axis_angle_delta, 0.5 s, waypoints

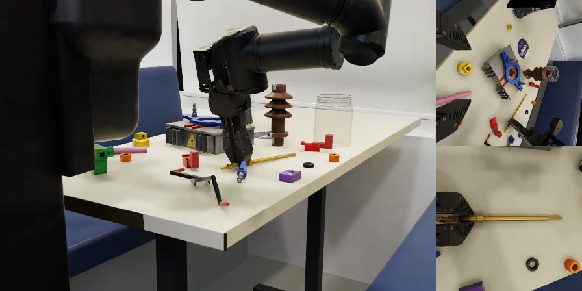R 316 -125 17, 22 -7 -97, -27 -96 1, 13. L 313 300 200, 47 -64 -61, -81 -59 0, 84. Camera -680 -699 297, 83 53 -21, 54 -84 0

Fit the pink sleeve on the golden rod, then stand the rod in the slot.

right position: 0.0 -0.4 9.3; rotation: 0.22 0.15 0.96 30.7; gripper: 0.0
left position: 0.0 0.0 0.0; gripper: 8.5
